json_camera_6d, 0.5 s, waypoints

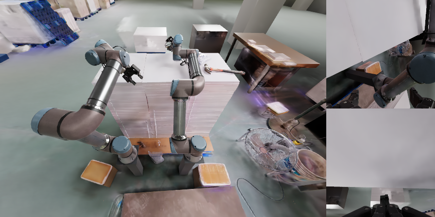R 96 -631 1220, -10 -21 97, -99 8 -8, 0. L -173 -193 807, 67 63 40, 68 -30 -67, 88. Camera 567, 1 -66 -75
{"right": {"position": [0.096, -0.631, 1.220], "rotation": [0.060, 0.973, 0.221, -0.994, 0.080, -0.080], "gripper": 0.000}, "left": {"position": [-0.173, -0.193, 0.807], "rotation": [0.305, -0.719, 0.624, 0.677, -0.297, -0.673], "gripper": 0.088}}

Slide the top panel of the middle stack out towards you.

{"right": {"position": [0.095, -0.631, 1.221], "rotation": [0.060, 0.974, 0.218, -0.994, 0.079, -0.080], "gripper": 0.000}, "left": {"position": [-0.177, -0.183, 0.810], "rotation": [0.316, -0.715, 0.624, 0.659, -0.308, -0.686], "gripper": 0.088}}
